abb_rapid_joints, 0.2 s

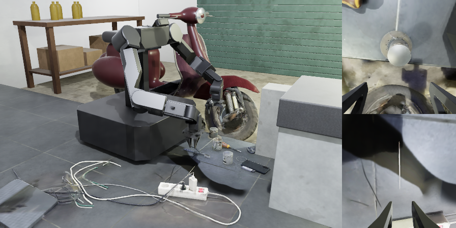R joints -35 19 48 -62 -6 69 56, 527 -153 150, 1 0 -100, 98 18 1, 24. L joints 15 -47 -40 88 27 -52 -63, 411 309 177, -1 -1 -100, -98 -18 1, 79. Torso joints 327. Base. Camera 1307 -1432 879, -55 76 -34, 81 59 0
T_ROB_R: MoveAbsJ [-35.2,19.2,47.6,-61.9,-6.0,69.0,56.3], vmax, fine, tool0;
T_ROB_R: g_MoveTo 23.9;
T_ROB_L: MoveAbsJ [15.2,-47.2,-39.7,87.6,26.9,-52.2,-63.1], vmax, fine, tool0;
T_ROB_L: g_MoveTo 78.8;
Set_torso [327.0];
Set_base [0.0,0.0,0.0];

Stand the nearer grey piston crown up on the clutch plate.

T_ROB_R: MoveAbsJ [-34.7,19.2,47.5,-62.2,-6.0,69.0,56.3], vmax, fine, tool0;
T_ROB_R: g_MoveTo 25.5;
T_ROB_L: MoveAbsJ [15.0,-47.3,-39.5,88.0,26.9,-52.2,-63.1], vmax, fine, tool0;
T_ROB_L: g_MoveTo 80.2;
